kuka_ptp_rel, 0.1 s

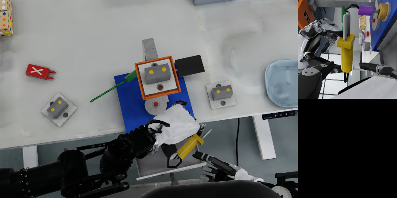R joints 38 -46 -7 116 40 -18 19, 260 -90 130, 64 76 5, 7 1 -100, 40, tips -15 114 193, -15 180 201, -26 128 150, -48 134 144, -69 139 137. L joints -46 10 -18 -101 109 -27 28, 284 -71 139, -41 -40 -82, 67 -74 3, 68, tips 57 112 194, 58 200 201, 60 135 146, 80 139 136, 101 145 128. Camera 95 35 1181, 29 -1 -96, -5 -100 0

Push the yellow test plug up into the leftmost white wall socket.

R: PTP_REL {A1 0.13, A2 0.78, A3 0.42, A4 0.05, A5 0.56, A6 -0.94, A7 0.26}
R: GRIP(38.6)
L: GRIP(50.9)
